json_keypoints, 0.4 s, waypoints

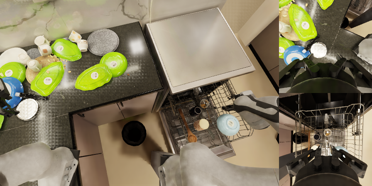R 387 -663 -81, 18 22 -96, 35 -93 -15, 30. L 244 518 185, 1 0 -100, -75 -66 -1, 85. Camera 100 -106 901, 33 2 -94, 7 -100 0
{"right": {"points": [365.0, -689.5, 34.0, 377.8, -639.5, -77.2, 395.3, -685.9, -84.7]}, "left": {"points": [242.9, 518.1, 305.0, 204.9, 482.8, 184.7, 283.6, 552.3, 185.3]}}

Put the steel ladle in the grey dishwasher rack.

{"right": {"points": [362.9, -688.5, 38.6, 376.0, -638.0, -72.4, 392.9, -684.5, -80.2]}, "left": {"points": [242.9, 518.2, 305.2, 205.0, 482.9, 184.8, 283.6, 552.5, 185.5]}}
